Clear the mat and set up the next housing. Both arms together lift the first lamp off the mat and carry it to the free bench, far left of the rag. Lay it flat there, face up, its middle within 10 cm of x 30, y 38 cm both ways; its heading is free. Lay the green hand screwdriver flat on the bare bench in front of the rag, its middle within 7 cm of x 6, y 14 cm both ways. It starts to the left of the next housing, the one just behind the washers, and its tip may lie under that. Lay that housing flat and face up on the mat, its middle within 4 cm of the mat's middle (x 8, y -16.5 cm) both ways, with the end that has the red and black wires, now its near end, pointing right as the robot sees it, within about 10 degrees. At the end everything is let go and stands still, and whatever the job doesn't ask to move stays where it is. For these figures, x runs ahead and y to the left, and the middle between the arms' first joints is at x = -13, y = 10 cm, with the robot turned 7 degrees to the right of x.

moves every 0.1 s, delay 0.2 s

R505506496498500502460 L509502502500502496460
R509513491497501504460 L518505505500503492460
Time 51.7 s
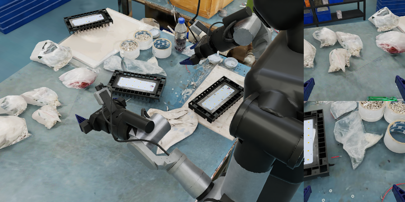C547 R532719514430562535545501589104e625710460 L447713440431526567570502572103e546711355

R516518486495502505460e540498486 L528506507499504489460
R519520481494501506470e549494487 L534507509499506487471e491496482
R517516486496500503482 L526504507500505490483e485495476
R519514485495501504493 L526507506499505491494
R521512483494501506500e543485485 L533508509499506488500
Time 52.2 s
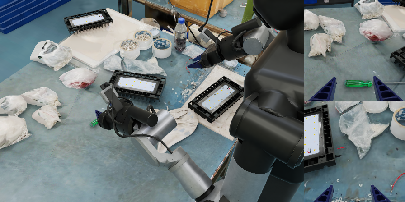C547 R539727507426559531546512588043e639708454 L459716443441538572574489566043e544710352

R520512487494502504500e541484495 L526506506499504490500e490496489
R520509485495501504500 L525504506500504490500e487495488
R523506481494501506500 L532507508499506488500
R522507485494501503500e534479492 L526505508499505491500
R523504488494502503500e535475498 L525504508500505491500
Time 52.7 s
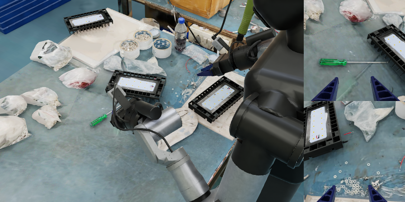C547 R548731499420554526545526585042e657701447 L474721446457550575575473560043e540708347

R525502483493501505500 L532506508500506487500e491497496
R522504486494501503500 L525505506499504490500e490496495
R524501490494502503500 L524505506499504491500
R527497488491502505500 L532507509500506488500
R525500491493502503500 L526505507500505490500
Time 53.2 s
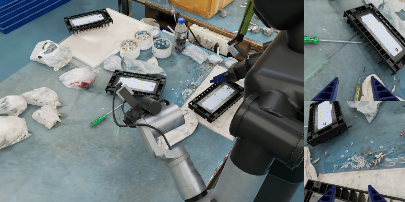C547 R559732492416550522545539581042e672687443 L487724450473557578573460555043e538708347

R524500494493502502500 L525506506499504490500
R526499494490502503500 L531508508499505487500
R522501497493501501500 L526506507499504489500e494498500
R521502499493501501500 L525506507499504490500e493497499
R522499500490501503500 L531508508499506488500
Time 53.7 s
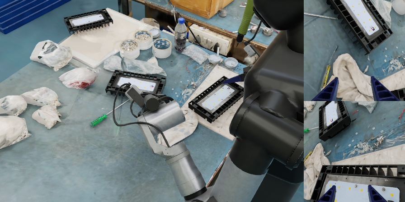C547 R571731488414548517544553573042e684671446 L502727453492561579568445549043e537708349

R520503502492501500500 L526507506499505490500
R517504506493502500500 L525507506500504490500
R517502506490501502500 L532508508500505487500
R515503507492501501500 L526507506499504489500e496499502
R512504510492501500500 L526507506499504489500e494498501
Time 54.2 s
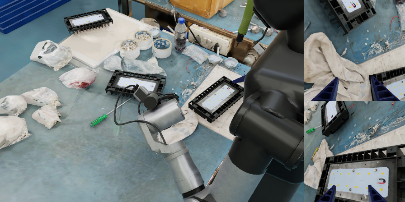C547 R579730488412546510542567562042e687663450 L516730457512561578559433544043e536708350

R512504511490501501500 L530508507499506488500
R510504511493501501500 L525507506499505490500
R508505510494500500500 L521506505499504491500
R506505510493500501500 L522505505499503491500
R506505511494500500500 L520505504499503492500e496499501
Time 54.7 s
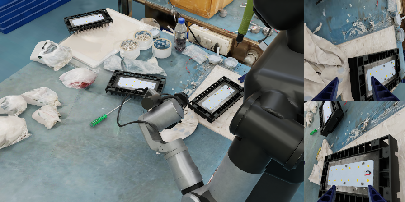C547 R584732492411546504541575551042e687665451 L529733460529558576549423541043e535708352

R504504509495500500500 L517504504500503494500e493497498
R503503506497500500500 L510505502500502496500
R503503505497501500500 L510503502500502496500
R502503505 L508502502499501497500
R501502505498500500500 L508501502500501497500
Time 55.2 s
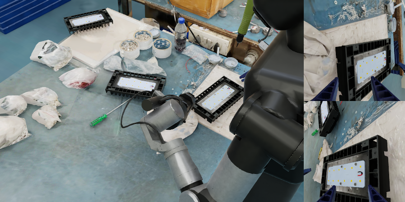C547 R586734495411546500541580544042e686667455 L536735461538555574542418539043e534707353

R501502504 L507502502500501497500e494498499
R502502504498500500500 L506502501e493497498
R502502504 L505503501499502498500
R501502504498500500500 L507501502500502497500
R501501503 L504501501
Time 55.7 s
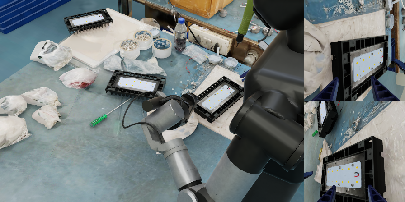C547 R587735497411546499541581542042e685668457 L540735462542554573539416539043e533707353

L502501500
hold
hold
hold
hold
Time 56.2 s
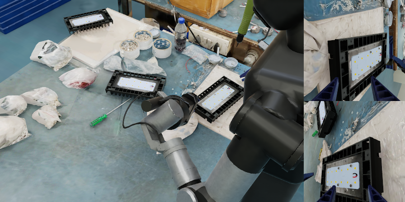C547 R587735498411545498541582541042e685669458 L540735462544553573538416538043e533707354

hold
R500505500 L502505501
R500510500 L503511503
R500517499500501501500 L504517504
R501520499 L504520505
R501514498 L503514503e496499500
R498510497500501500500 L504511503e494498500
R496510495 L504510505500501500500
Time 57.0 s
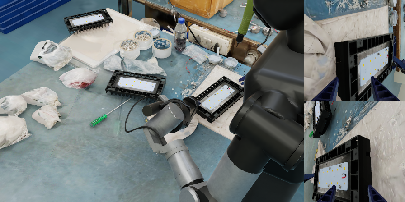C547 R587742498411545499540582541042e683673457 L542742464544552573538416538043e535708355

R495510494 L506509505
R496508496 L504506505
R497506496 L503505504
R497505497 L503504504
R497505496 L503504504e493498500
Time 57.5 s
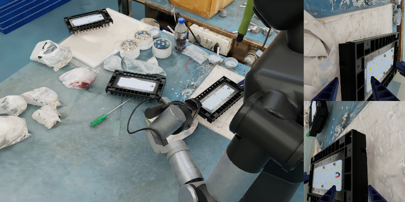C547 R586745496410545499540582541042e681676456 L545746466544552573538415538043e534708356

R497505497 L503504503e492497499
R497504497 L502505501
R497504497 L503504502
R498503497500500500460 L502502502500500500460
R499501499500500500460 L500501501500500501460
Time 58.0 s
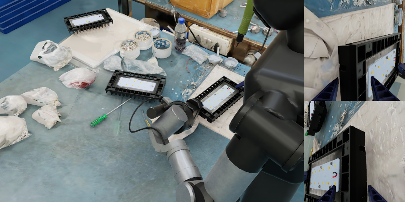C547 R584747495411545499541582541042e681677456 L546748468544552573538415538042e533707356

R499500499500500500470 L499500500500500501469
R499500499500500500470 L499500500500500501469
R499500499500500500470 L499500500500500500469
hold
hold
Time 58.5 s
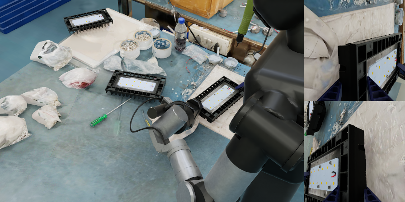C547 R584747495411545500541582540031e681677455 L546748468544552573538415538031e533707356

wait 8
R499495498 L500495499
R498489497 L499490497
R492482491 L493483490
R486479486501498500490 L489479484501498501490
R480483480501496501490 L484483476501497501490
R477488478500495501490 L482488472501496501490
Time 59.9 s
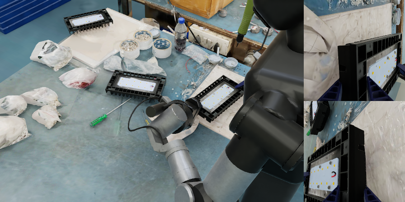C547 R581742491411545499541582540031e682675455 L544743464543553573537416539032e532706352

R477491476500495500490 L481490471500496500490
R475492477501495500490 L481492472501495500490
R474494477501495501490 L480495472501495500490
R474496477500495501490 L480495472501495500490
R473496477500495501490 L479496472500495500490
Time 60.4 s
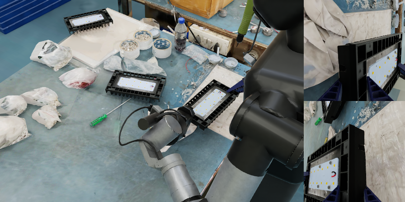C547 R570739479411546492538582544031e682674460 L534739449538553576534416541032e532703338

R472496477500495501490 L478496472500495501490
R472497478500495501490 L478496473501495501490
R471497478500494501490e484520509 L478497473501495500490
R470497478500494501490e481525503 L478498472501494500490
R470497478501495501490 L478498472500494500490
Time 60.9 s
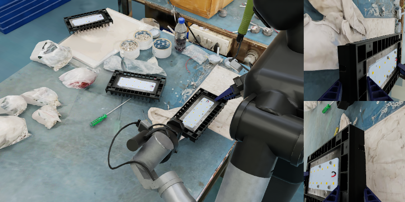C547 R556738467412545484534582546031e676680467 L523738434531553579531416544031e535698326

R470497477500495501490 L477498473500495500490
R470497477500495501490 L477498473501495500490
R471498478500494500490 L478499473500494500490
R471498478499494500490 L479499473500494500490
R469498478500495501490 L477498473500495500490
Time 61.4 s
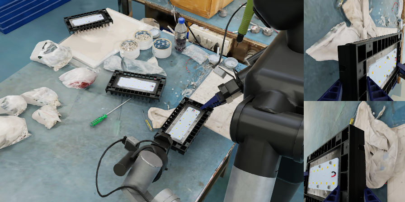C547 R542738456414546476530582550031e665693467 L512738420524553582527416547031e537694318

R470499477500495501490 L478499473500495500490
R470499478500495501490 L478499474500494500490
R470499478499494500490 L478500473500494500490
R470499478499494500490 L478500474501495500490
R470500478500495500490e465514495 L478500474501495500490
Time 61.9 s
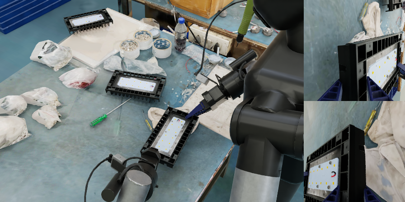C547 R527738445417545468524582552031e649703465 L500738406516553583523416549031e540690313

R470501477500495500490e465512495 L478501474500494500490
R470501478499495500490 L479501474500494500490
R471502478499495501490 L479501475500495500490
R470502477499495501490 L478502475500495500490
R470502478500495500490 L478503475500495500490
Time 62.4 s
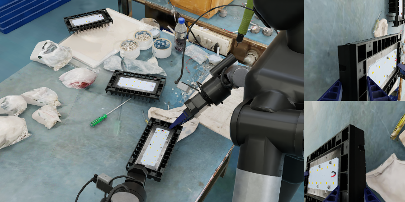C547 R512739434420545461519582554031e632708465 L489739393508553585518416551031e540688311

R470504478500495500490e464499510 L478504476500495500490
R471507478500495500490e465497513 L478507476500495500490
R472507479500496500490 L480507477501496500490e492503506
R483504487 L488504486
R486506491500498501490e483495510 L490505491500498500490
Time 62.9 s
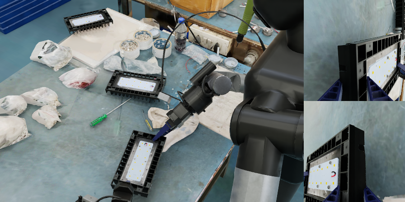C547 R498742423424546454515582556030e616709467 L479742380501553585513416552031e537687311

R485509491e481493513 L489508491
R486509490500498500490 L489509490500498500490
R489508492 L492507492
R493504495 L495503496
R496504497e492495510 L496504499
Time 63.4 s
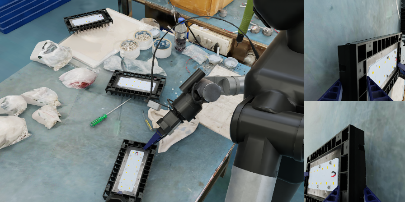C547 R492746418425545452513582556030e607707470 L474746375498553585512416553031e533688314

R496505498e491494513 L497505499
R496506498 L498506499
R496505498 L498505499
R496505498 L498504500
R497503499e494496507 L498502500
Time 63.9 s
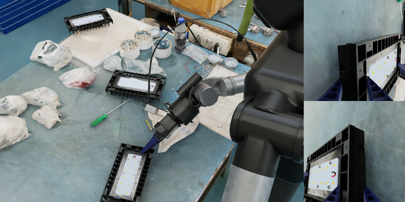C547 R490748417425545452513582556030e604705472 L472749374498553585512416553031e531688315

R498503499e493495509 L499503500
R498504499 L499504500
R498504499 L500504500
R500503499500499499514 L501504501500500500514
R501503499500499499512 L502504500500500500512
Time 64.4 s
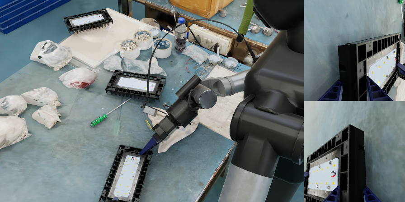C547 R489749417424545452513582556030e602704474 L471750373498552585512415552031e530688316

R501503499500499499510 L502504500500500499510
R500503502
R500502502
R500502503
R500502503
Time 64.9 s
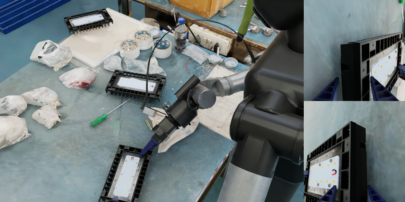C547 R489750416425545451512582556041e601704474 L471751373498552585512415552041e529689317

R500502502
R500502502
R500502502
R500502502
R500502502
R500502502
R500501502
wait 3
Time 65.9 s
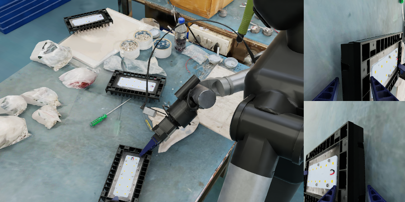C547 R489750416425545451513582556041e601703475 L472751373498552585512415552041e529688317

hold
R500496505 L499495495
R502491510 L498491490
R502480513 L496481486
R502472513 L496473485
R500475515505501501500 L493469499497497499500
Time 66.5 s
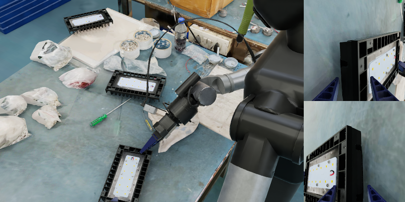C547 R490747420426546451514582556041e602703477 L471747370498552585511415552041e530686315

R499482517509501502500 L491470513495494497500
R499484516510500502500e499495510 L492469519495494498500
R499491518511501501500e497494509 L492477524495494497500
R498494516512500501500 L491485531494493496500
R500498515512500500500 L491489535494493496500
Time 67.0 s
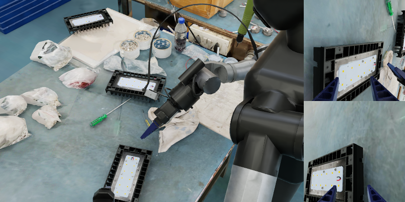C547 R490739429424551460514573567041e604701481 L466733375493559580500419559041e531681309

R499497509508500500500 L496492523497496498500
R499497509507500500500 L497497524497497498492
R499498514510501501500 L494502530495494496492
R498498516512501501500 L494499539496494497495e485503512
R499498508507500500500 L497499525498497498500e491504509
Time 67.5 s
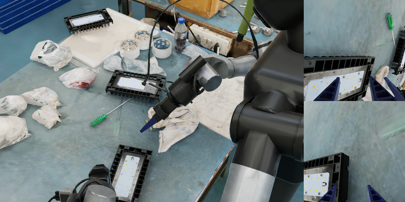C547 R490738437424558471514559579041e602699483 L463731389488567573486426566034e527679310

R499498508507500500500 L498500526498497498500
R500499514511501501500 L495505530496494496500
R499498516512500501500 L496504538496494497500
R500498508507500500500 L497502525498497498500
R499498509508500500500 L498503525498497498500
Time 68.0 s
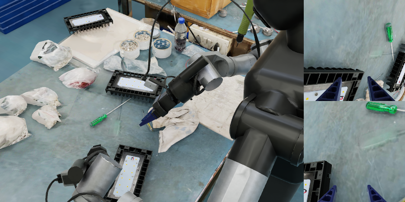C547 R489738444423562482515544588041e601698484 L460733404485573567474432569034e520680317

R499499512510500500500 L496508530496494496500
R498497514512500501500 L497508538497495496500
R499498509508500501500 L498504524498497498500
R500499509507500500500 L498505524498497498500
R500499514510501500500 L496508530497495497500
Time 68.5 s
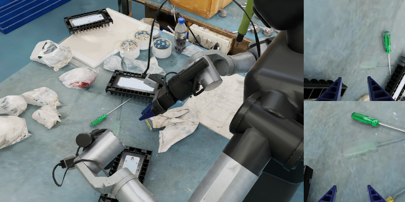C547 R489737450423563493516530594041e599697485 L458736417484577562466437570034e512682327

R499498516512501501500 L497508538497494496500
R499499508508500500500 L498505524497496497500
R499499508508499500500 L498504524497497497500
R499498513510500500500 L495507529496494496500
R500500516512501500500 L497507538497494496500
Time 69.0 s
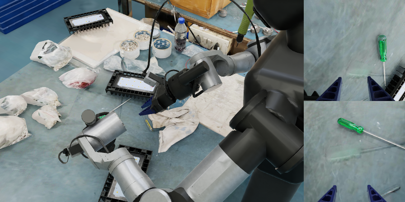C547 R488737457422563505517514597041e597696485 L456740430483582555456444570034e507684340

R499500510508500500500 L498505523498497497500
R499501509508500500500 L497503523497496497500
R499499514510501500500 L494504529495493496500
R500500516512501500500 L496502540496494495500
R499500509508500500500 L496502524497496497500
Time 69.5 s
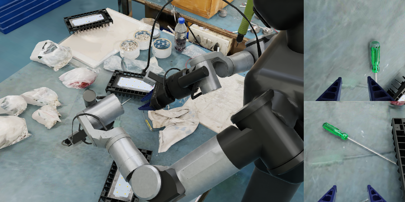C547 R488736465423561517519497598041e596695486 L454743445483586548445452568034e503683356

R499501512510500500500 L496500520497496497500
R498499518513501500500 L495500520496495496500
R500500514511501499500 L497498521498496497500
R499499512510500500500 L498500508
R499499512510500500500
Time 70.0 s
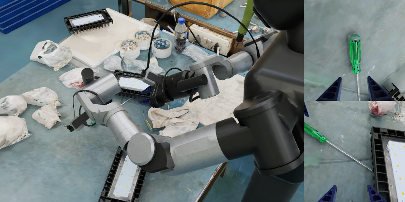C547 R488736473423556530521478595041e594695486 L451743456485590541437459566034e501679373

R500501512509500500500
R499500510507500500500
R500501507505500500500
R499500506505500500500
R500501506504500499500
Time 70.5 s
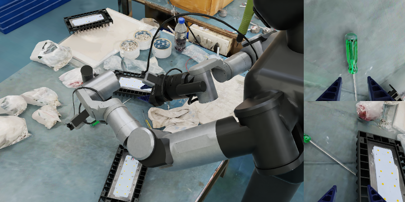C547 R487735478423551537521465591041e593694486 L451743457485590541436459566034e501678375

R500500506504501500500
R500499506505501500500
R500501504504500500500
hold
hold
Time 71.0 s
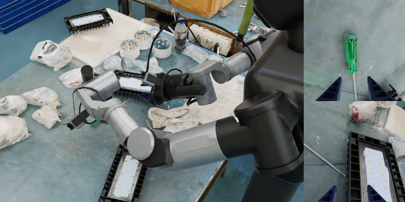C547 R487735481423548542522458588041e593694486 L451743457485590541437459566034e501678375

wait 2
R496504503500500499500 L500504501
R492507505500501498500 L500508503
R488511508 L500513504500499500500
R486513509500501498500 L499514505
R492509507 L500510503
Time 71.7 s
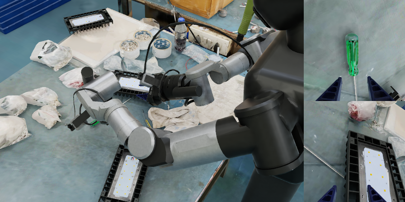C547 R484738483424549542522458588041e591694485 L451746458484590541436459565034e501678377

R495507505 L499508503
R496510505 L498508504
R497511506 L499508503
R497509504 L499506502
R499508502 L499505502
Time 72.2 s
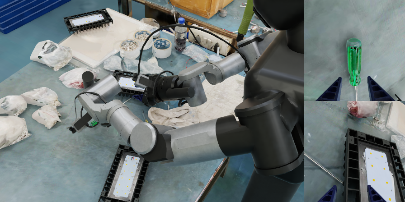C547 R481743487425550543522457588041e589693484 L451751460484590541436459565034e503679380

R500506502 L499504503
R500506501e496497501 L499503503
R500506501e496497501 L500503502
R500505502 L500503502
R500505502 L500503502
